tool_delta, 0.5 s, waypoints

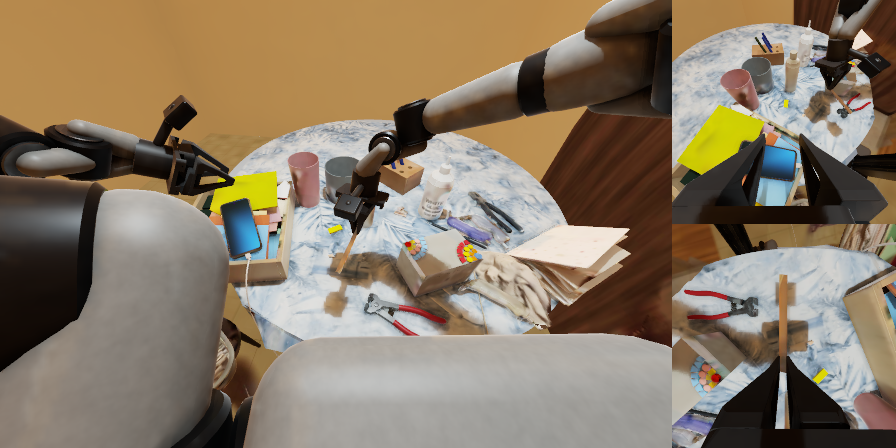R 40 382 352, -13 95 -28, -91 0 42, 8. L -224 250 377, 69 58 44, 53 0 -85, 42. Base. Camera 540, -1 72 69, 100 2 0

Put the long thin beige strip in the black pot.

R496481346500465497492 L500500500500500500499 B500500500
